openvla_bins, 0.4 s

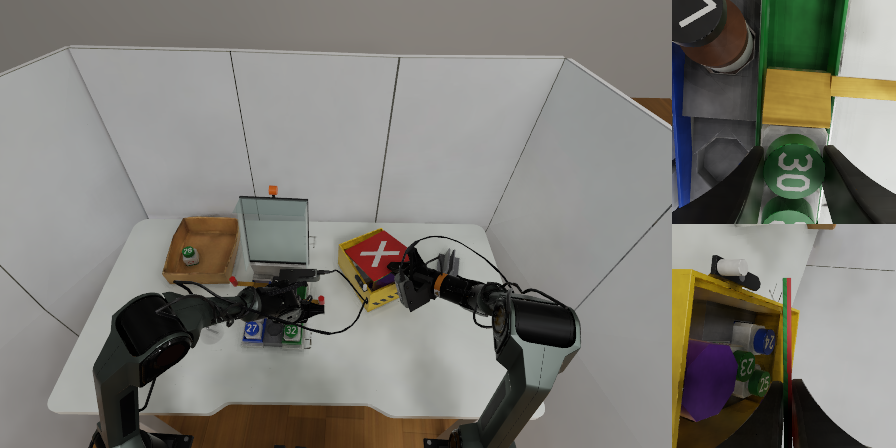R 146 112 909, -67 -20 71, -28 -82 -50, 4. L -110 230 913, -1 36 93, 100 -1 1, 33. Camera 923, 2 -65 -76

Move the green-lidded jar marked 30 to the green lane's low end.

126 131 133 119 119 146 0 128 114 100 128 128 128 0
